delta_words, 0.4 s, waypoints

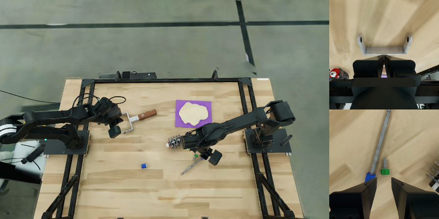R 152 986 228, -6 99 -10, -80 1 59, 23. L -235 988 401, 54 82 21, -35 -1 94, 0. Camera 1042, -1 91 43, 100 1 0

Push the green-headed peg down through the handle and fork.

R left 4 down 40 tipleft 1 close 1 L right 0
